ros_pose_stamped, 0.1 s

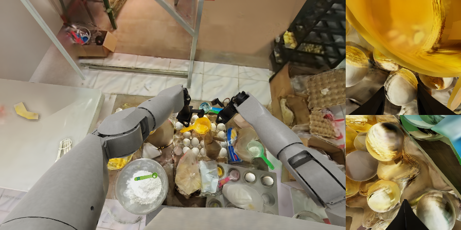R 551 -189 54, -14 39 -91, 66 -65 -38, 0. L 540 -16 54, -37 -22 -90, -90 32 29, 38. Base. Head 0 64. Camera 161 62 952, 43 0 -90, 0 -100 0
right_pose: {position: {x: 0.5505, y: -0.1890, z: 0.0544}, orientation: {x: -0.908, y: -0.363, z: -0.007, w: 0.209}}
right_gripper: {position: 0.0000}
left_pose: {position: {x: 0.5397, y: -0.0163, z: 0.0543}, orientation: {x: 0.581, y: -0.783, z: -0.024, w: 0.218}}
left_gripper: {position: 0.0376}
base: {forward: 0.0000, left: 0.0000, turn_left: 0.000}
head: {pan: 0.000, tilt: 1.122}

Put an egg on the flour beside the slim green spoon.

right_pose: {position: {x: 0.5534, y: -0.1840, z: 0.0542}, orientation: {x: -0.905, y: -0.373, z: -0.011, w: 0.204}}
left_pose: {position: {x: 0.5382, y: -0.0171, z: 0.0694}, orientation: {x: 0.576, y: -0.786, z: -0.030, w: 0.221}}
left_gripper: {position: 0.0324}
base: {forward: 0.0000, left: 0.0000, turn_left: -0.001}
